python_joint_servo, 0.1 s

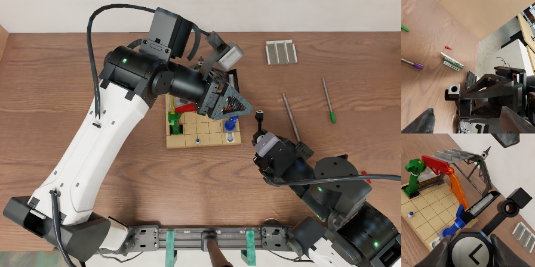R joints 38 36 45 -32 4 -29, 222 -105 288, 79 48 -39, 62 -63 46, 30. L joints -29 97 105 -63 62 5, 274 -51 359, -15 -91 -39, -72 -16 67, 53. Camera 62 32 784, 33 -1 -94, 0 -100 0
right.servo_j([0.665, 0.630, 0.778, -0.554, 0.062, -0.503])
right.gripper.move(0.030)
left.servo_j([-0.501, 1.696, 1.830, -1.097, 1.089, 0.089])
left.gripper.move(0.053)

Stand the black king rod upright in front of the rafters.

right.servo_j([0.601, 0.616, 0.804, -0.581, -0.045, -0.548])
right.gripper.move(0.000)
left.servo_j([-0.501, 1.694, 1.829, -1.097, 1.089, 0.088])
left.gripper.move(0.052)
